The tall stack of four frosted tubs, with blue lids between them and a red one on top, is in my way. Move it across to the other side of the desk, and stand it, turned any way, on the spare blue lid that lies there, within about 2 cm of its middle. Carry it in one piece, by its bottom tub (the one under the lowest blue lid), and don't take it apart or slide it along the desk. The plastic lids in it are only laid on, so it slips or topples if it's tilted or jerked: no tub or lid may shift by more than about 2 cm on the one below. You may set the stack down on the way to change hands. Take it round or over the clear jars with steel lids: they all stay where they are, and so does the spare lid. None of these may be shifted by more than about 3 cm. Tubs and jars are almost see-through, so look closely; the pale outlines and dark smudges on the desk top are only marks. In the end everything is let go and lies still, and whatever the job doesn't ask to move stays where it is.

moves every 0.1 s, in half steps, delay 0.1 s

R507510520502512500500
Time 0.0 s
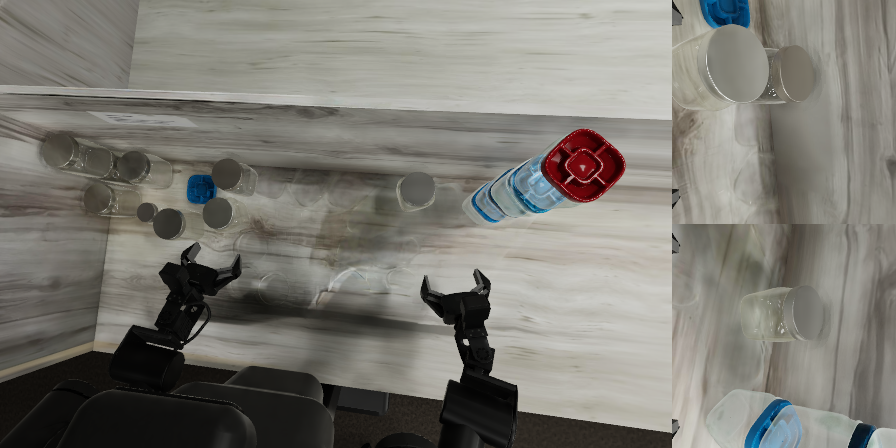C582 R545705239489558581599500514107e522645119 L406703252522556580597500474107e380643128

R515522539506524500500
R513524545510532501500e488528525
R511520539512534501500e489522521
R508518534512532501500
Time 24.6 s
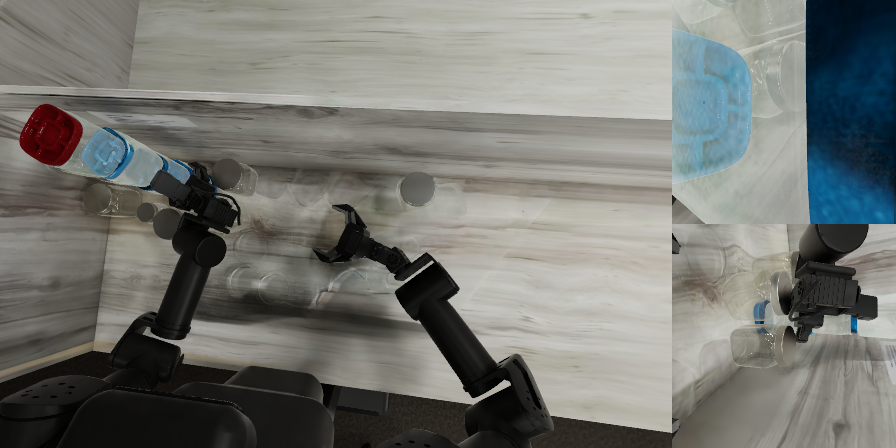C582 R466705264413527541542500591106e555657175 L368714297428550547555500584092e383670190

L502504500
hold
hold
L502504498
L502504498
L502504498
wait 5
L500502500
L500502500500500500514
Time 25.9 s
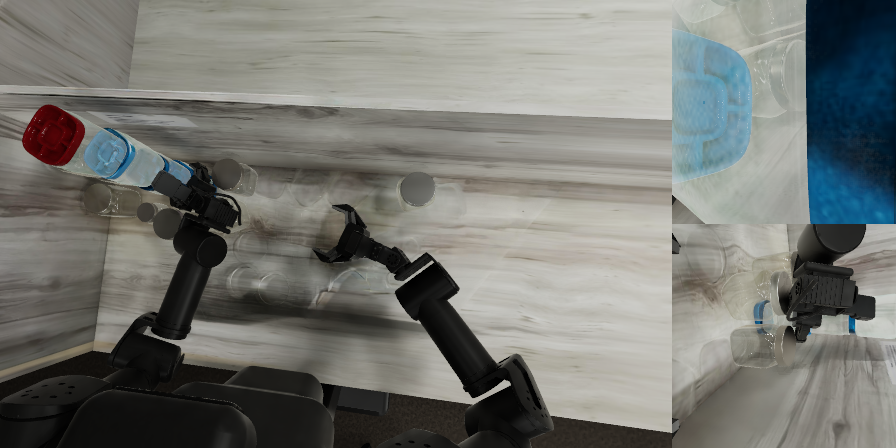C582 R466705264413527541542500591106e555657175 L368715297428551547555500584092e383670190

L500500500500500500512
L500500500500500500510
hold
hold
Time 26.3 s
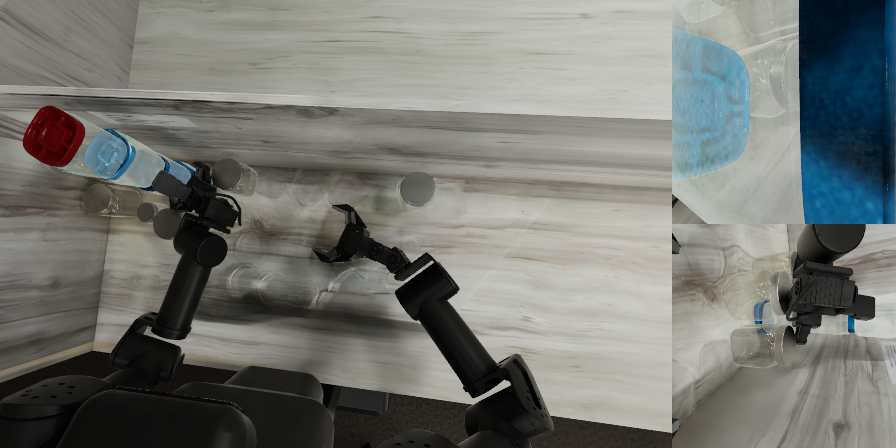C582 R466705264413528541542500591106e555657175 L368715297428550547555500584102e383670190

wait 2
L504494498
L508484495
L517470489500500498505
L525460482500500500505
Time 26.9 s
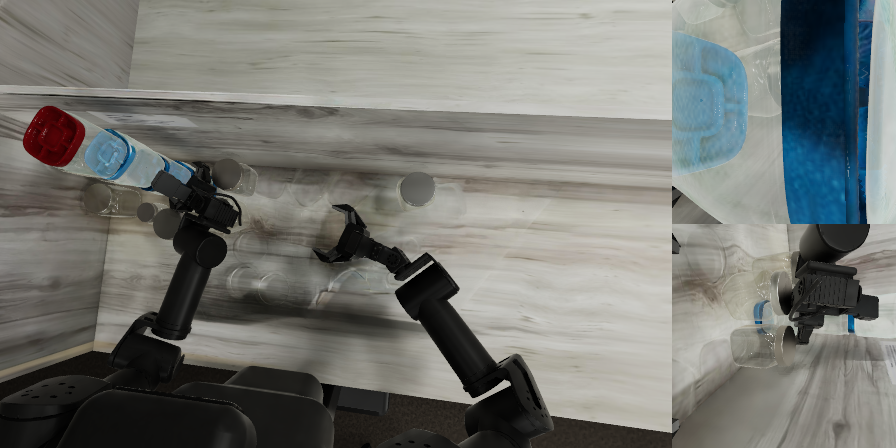C582 R466705264413528541542500591106e555657175 L370711296428551547554500584103e383670189

L538450475
L550442469
L558440464500508498500
L562442462500514498500
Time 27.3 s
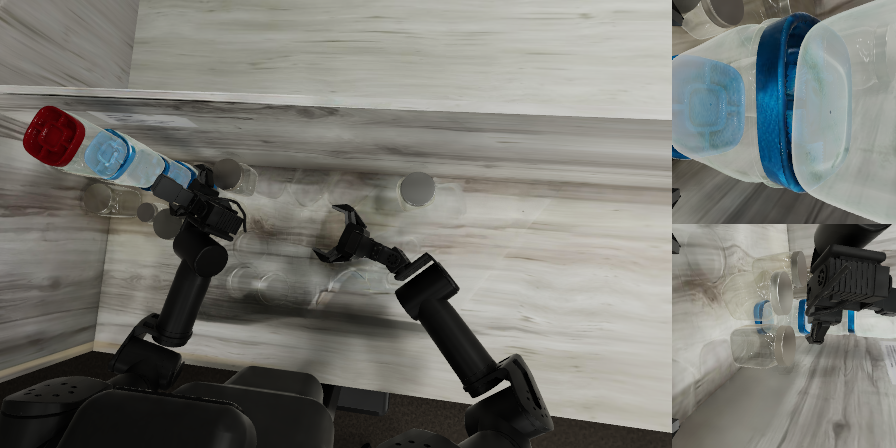C582 R466705264413528541542500591106e555657175 L377702291428551547555500584106e383670186

L548456467500512500500
L538466473500510500500e514502469
L519482487500506500500e517502477
L508496493
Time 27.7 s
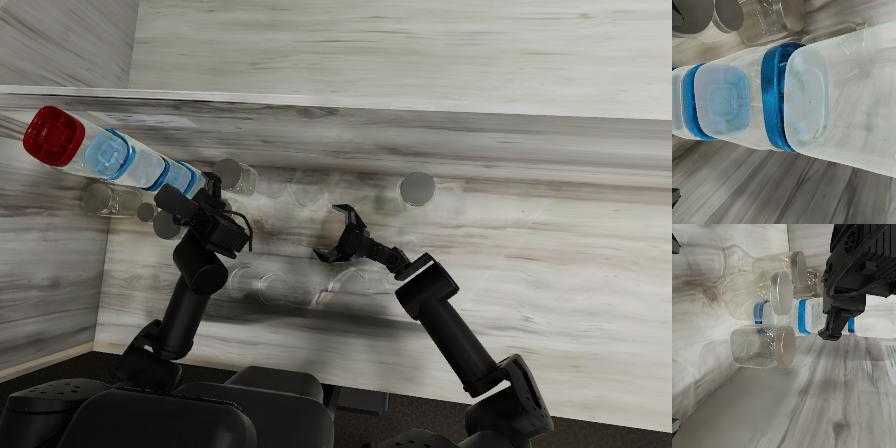C582 R466705264413528541542500591106e555657175 L386693286432551553561500579106e384670181

hold
hold
hold
hold
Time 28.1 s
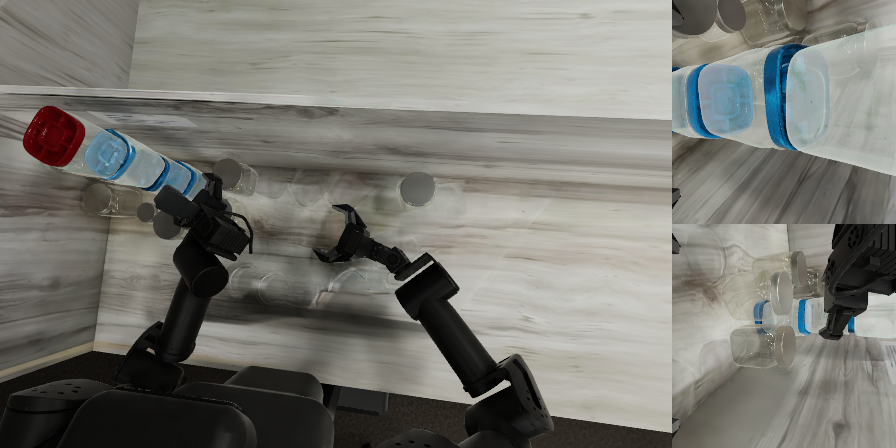C582 R466705264413528541542500591106e555657175 L387693285432551553562500579106e385670180

hold
hold
hold
hold
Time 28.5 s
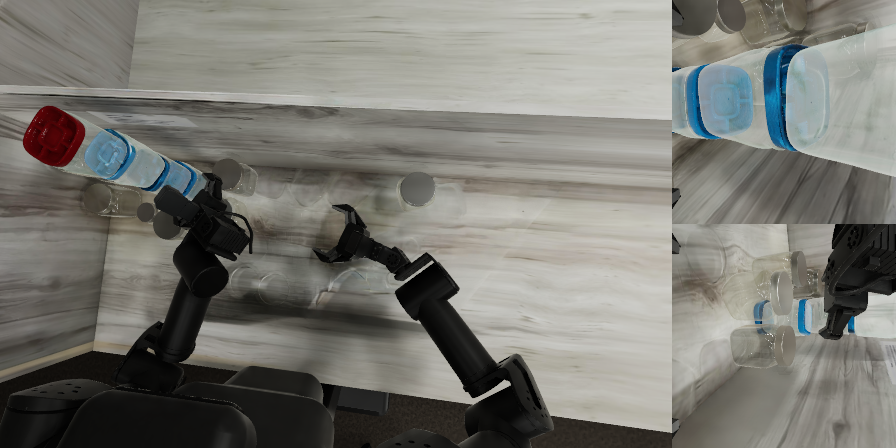C582 R466705264413528541542500591106e555657175 L387693285432551553562500579106e385670180

hold
hold
hold
hold
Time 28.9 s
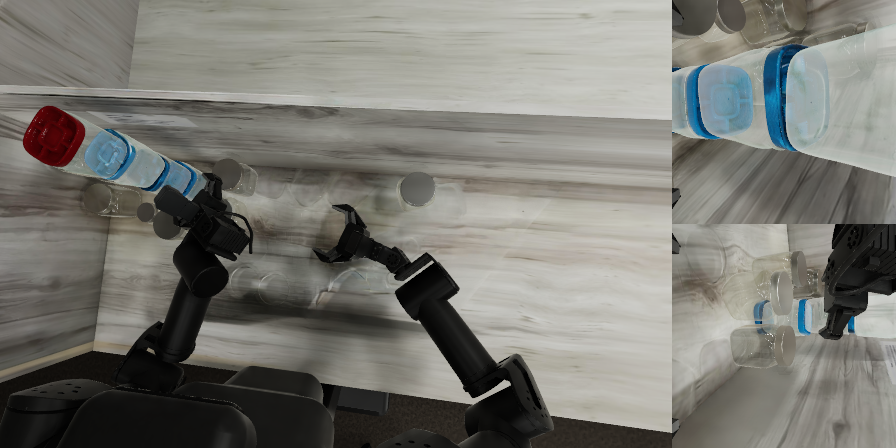C582 R466705264413528541542500591106e555657175 L387693285432551553562500579106e385670180

done
